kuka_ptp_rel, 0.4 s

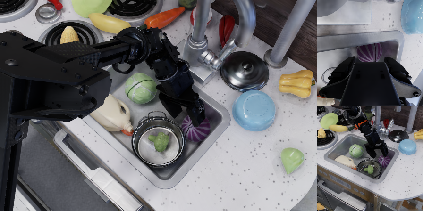R joints 17 39 4 -34 62 36, 363 28 -3, 0 -53 -85, 4 -85 53, 49. Camera 138 -114 550, 33 31 -89, 68 -73 0

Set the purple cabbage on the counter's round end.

PTP_REL {A1 -1.50, A2 2.39, A3 -0.33, A4 -1.21, A5 -2.32, A6 0.33}
GRIP(49.9)
